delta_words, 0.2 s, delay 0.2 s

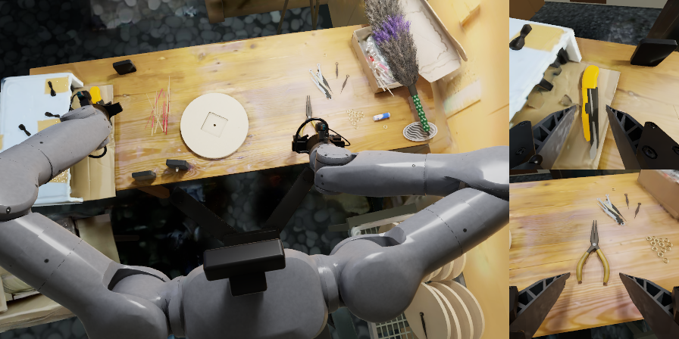R 171 952 288, -1 82 57, 100 0 1, 75. L -461 958 366, -29 82 50, 91 7 42, 45. Camera 1287, 0 98 19, 100 0 0

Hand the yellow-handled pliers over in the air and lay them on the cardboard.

R left 1 down 25 away 16 tipaway 0 close 3 L right 12 up 67 away 2 tipaway 0 open 1
